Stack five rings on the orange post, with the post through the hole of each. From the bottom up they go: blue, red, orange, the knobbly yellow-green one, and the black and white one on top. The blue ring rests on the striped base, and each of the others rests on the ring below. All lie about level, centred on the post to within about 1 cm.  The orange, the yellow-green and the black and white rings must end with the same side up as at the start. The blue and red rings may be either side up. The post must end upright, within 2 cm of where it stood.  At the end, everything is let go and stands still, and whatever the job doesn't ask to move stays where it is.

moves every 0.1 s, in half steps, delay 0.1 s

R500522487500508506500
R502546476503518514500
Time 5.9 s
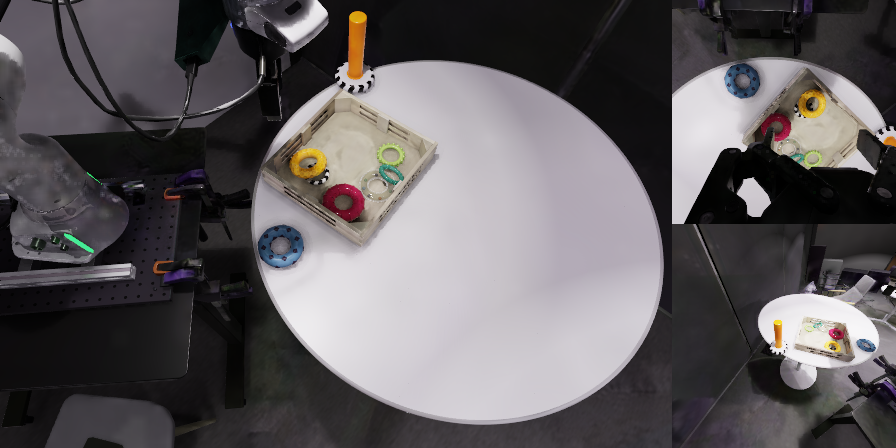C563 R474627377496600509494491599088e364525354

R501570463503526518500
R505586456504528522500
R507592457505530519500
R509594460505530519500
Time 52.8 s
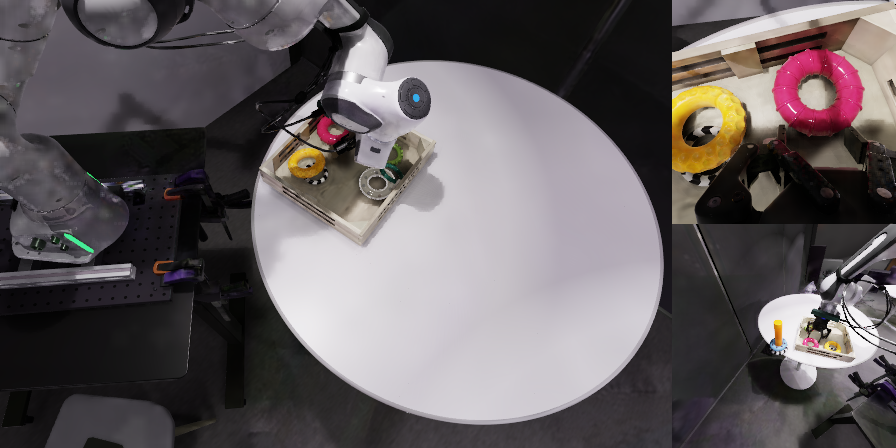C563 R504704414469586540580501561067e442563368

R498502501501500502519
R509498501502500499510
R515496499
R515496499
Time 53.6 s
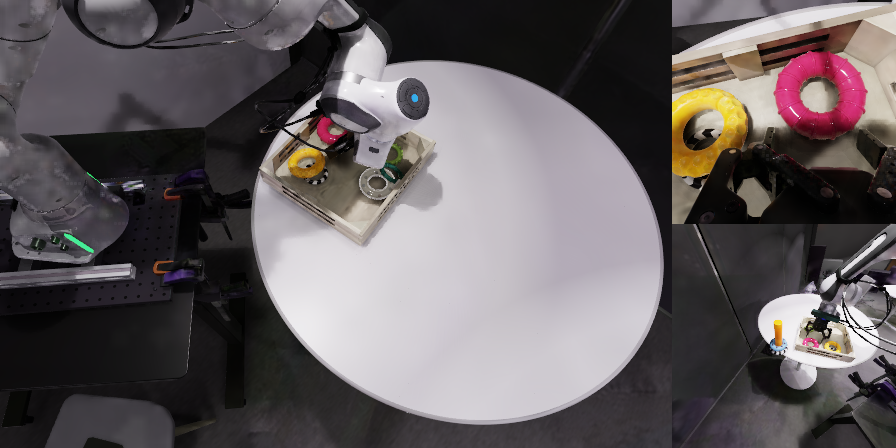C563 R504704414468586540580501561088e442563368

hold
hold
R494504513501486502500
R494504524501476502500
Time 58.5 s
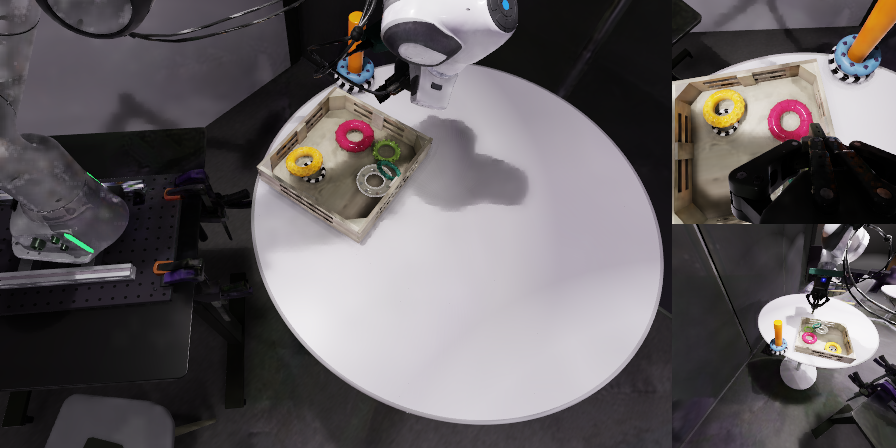C563 R521664415461585537572503569000e439559366

R513490495
R509492501
R504496505
R500500506
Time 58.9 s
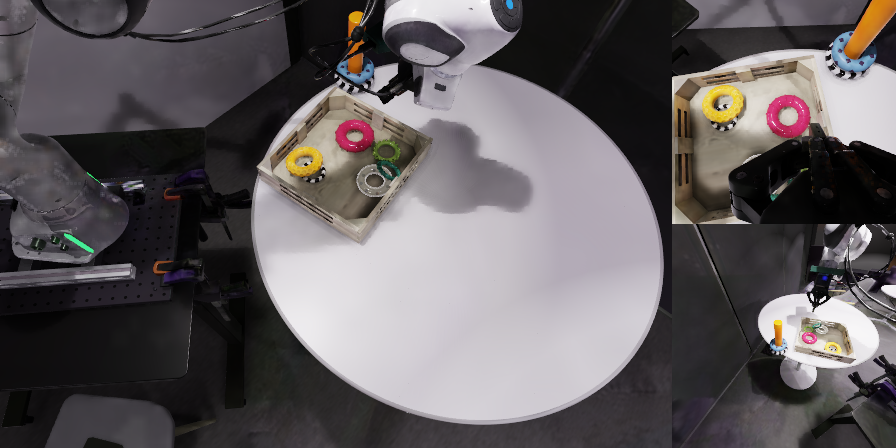C563 R523662413463585538573501568000e439558365

R500502504
R498502505
R498502505
R494526502500500500540
R491548499500502500540
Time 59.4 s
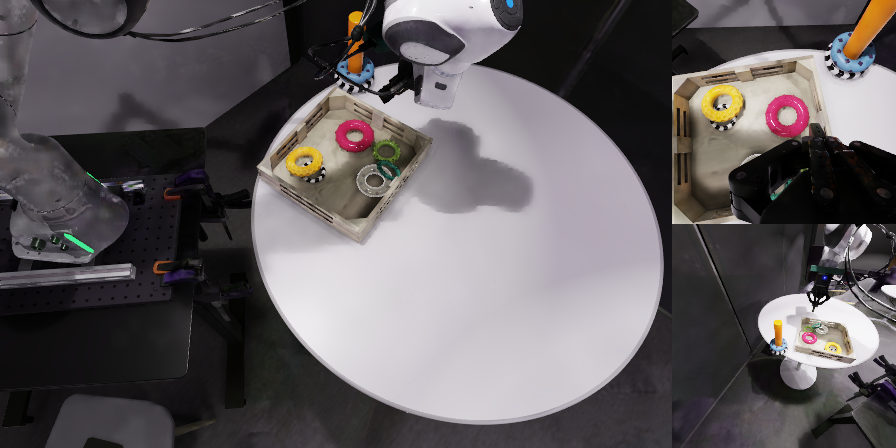C563 R523662414464585538573501569001e439558366

R487576494500504500540
R485596493500506500540
R485598493502506499540
R482598492501508497540
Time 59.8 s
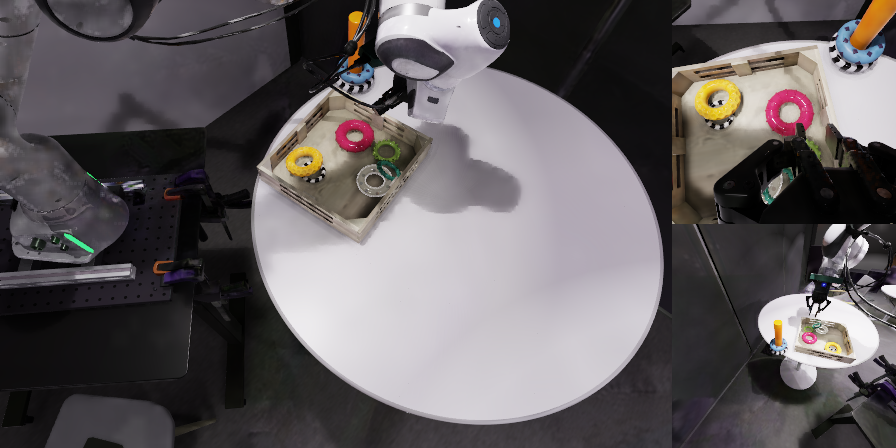C563 R522671413465586538574500567034e440559366

R482588492501508497540
R483576494501508497540
R485562495502506499531
R490540497502504499522
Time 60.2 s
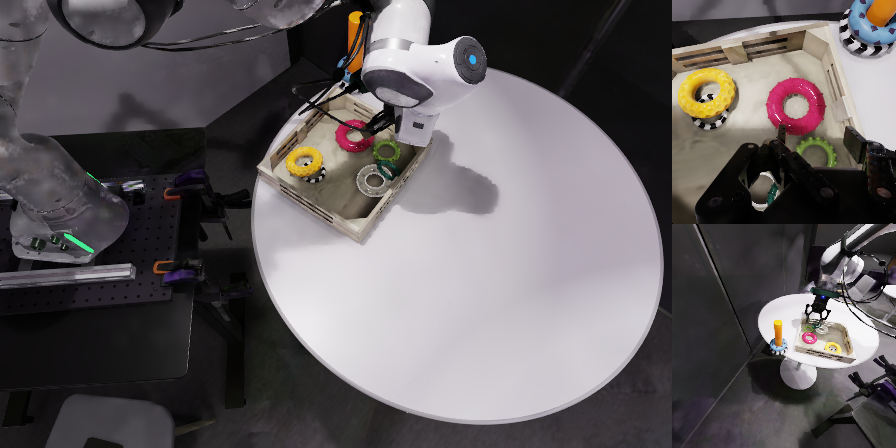C563 R520684411468586539576499565070e441562366

R493534498502504499513
R496530500
R496532500
R494532500
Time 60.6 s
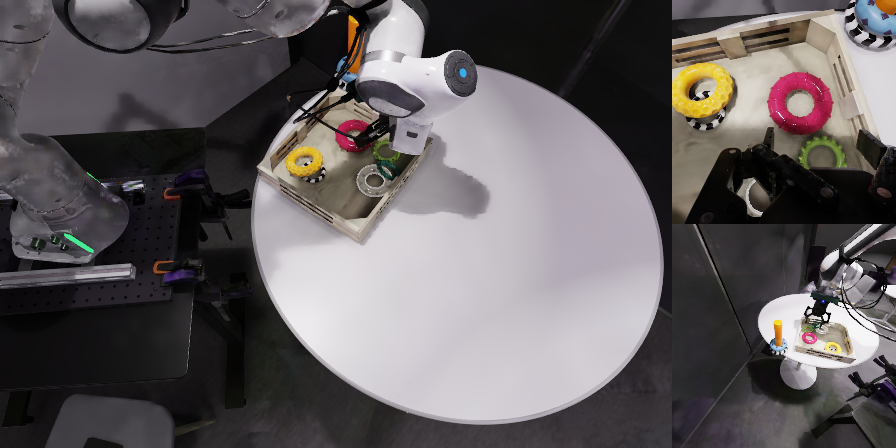C563 R519689411469587539577499564088e442563366

R494530500
R496528501
R496528501503504501500
R496526501
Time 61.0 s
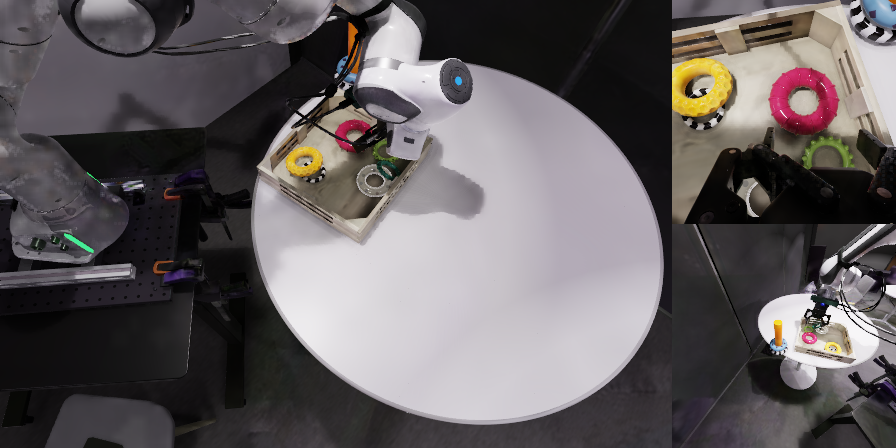C563 R518692410469587539577499563088e443564366

R496520501
R498514501
R499510503
R499508503
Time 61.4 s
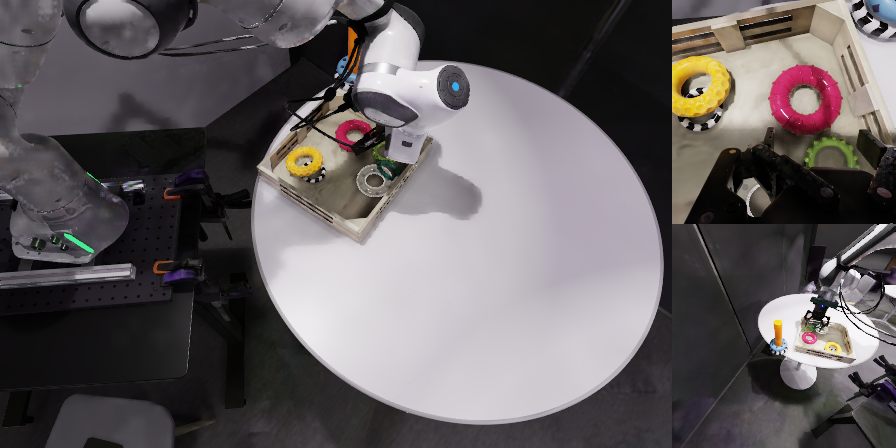C563 R518694410469586540578499563088e443565366

R499506503
R499508503
R498506501
R500506500
hold
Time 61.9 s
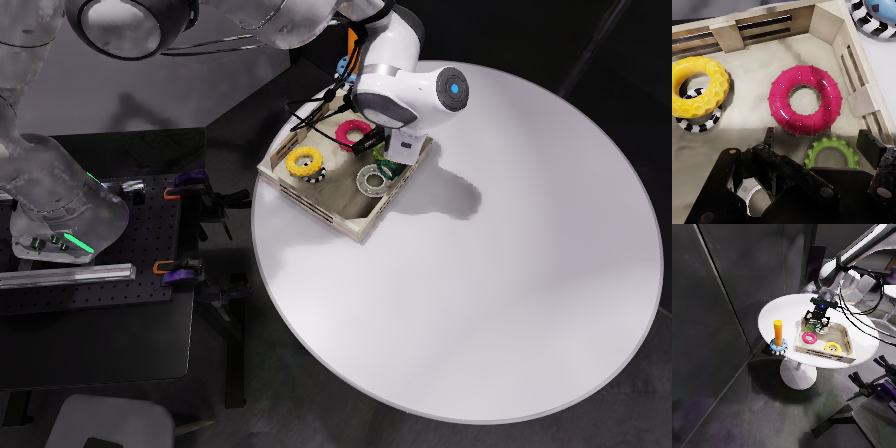C563 R518695410469586540578499562088e444566366

hold
hold
hold
hold
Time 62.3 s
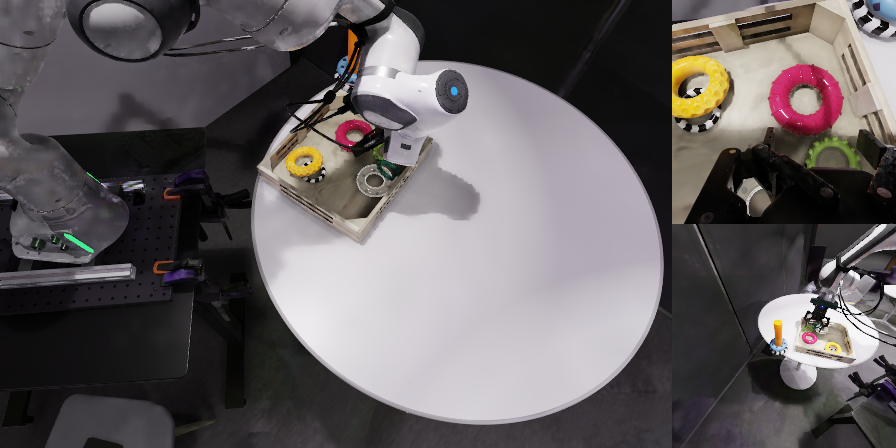C563 R518695410469586541578499562088e444566366

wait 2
R492508507
R483518511498498501500
R481518511
R482526509
R487528505
R490526502
